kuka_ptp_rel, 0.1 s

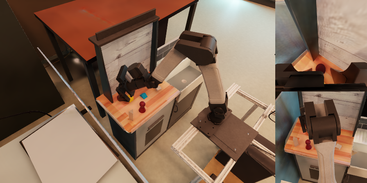R joints 24 119 54 29 -9 -7, 425 213 33, 66 47 -58, 58 -81 1, 67. Camera -52 532 735, 48 -43 -76, -67 -74 0

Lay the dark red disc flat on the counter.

PTP_REL {A1 0.02, A2 0.91, A3 -0.04, A4 2.90, A5 0.30, A6 0.47}
GRIP(66.9)
